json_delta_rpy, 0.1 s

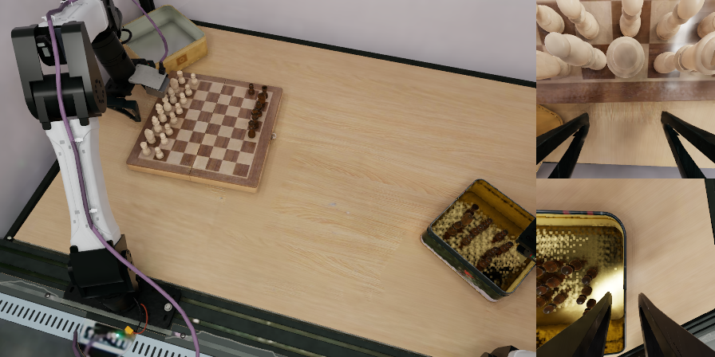R 235 -384 50, 3 -11 -99, -55 -83 7, 32. L 417 459 26, 1 -20 -98, -100 -6 0, 86. Camera -119 6 725, 51 14 -85, 27 -96 0

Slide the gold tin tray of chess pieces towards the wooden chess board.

{"left": {"position": {"x": -0.3, "y": -0.4, "z": -0.5}}}
